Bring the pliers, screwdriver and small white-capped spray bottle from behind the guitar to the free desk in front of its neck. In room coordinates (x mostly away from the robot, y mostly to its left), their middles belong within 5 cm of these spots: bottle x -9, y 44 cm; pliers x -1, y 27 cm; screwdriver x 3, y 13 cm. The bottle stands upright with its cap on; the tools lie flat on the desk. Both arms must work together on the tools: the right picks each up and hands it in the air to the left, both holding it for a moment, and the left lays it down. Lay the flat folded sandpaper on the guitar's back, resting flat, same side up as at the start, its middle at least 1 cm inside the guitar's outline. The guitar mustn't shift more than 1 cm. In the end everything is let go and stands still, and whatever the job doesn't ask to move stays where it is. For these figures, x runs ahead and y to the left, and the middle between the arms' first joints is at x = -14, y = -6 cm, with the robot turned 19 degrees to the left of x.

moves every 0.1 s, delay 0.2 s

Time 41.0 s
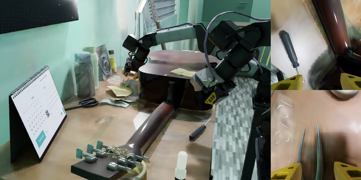C522 R493601561465584541594531516037 L550571431453577543452436560045

R499527493497498497500 L499419547555531530505
R500527494497498496500 L501418543551529530500
R500527494497498496500 L503417537548527531500
R500528494497498496492 L505418531543523529500
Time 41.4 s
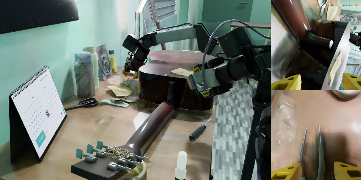C522 R493600561464584541593532516037 L549563441456542579470410531049

R501527493497498496492 L505421525538520528500
R502524494498498496484 L506424520535517527500
R501515495499499497486 L507426516533515527500
R501508497499499498485 L509430513530513527500
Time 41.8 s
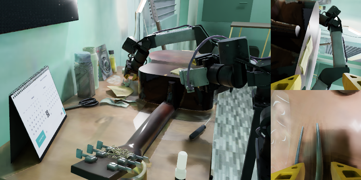C522 R493605561466585540594530516024 L547555449467512594481402505049

R502507498499500499488 L511432511529512527500
R502507499499500499491 L514436507525510526500
R502506498499500498492 L516439503523508525500
R502506498499500498495 L517444498518505524500
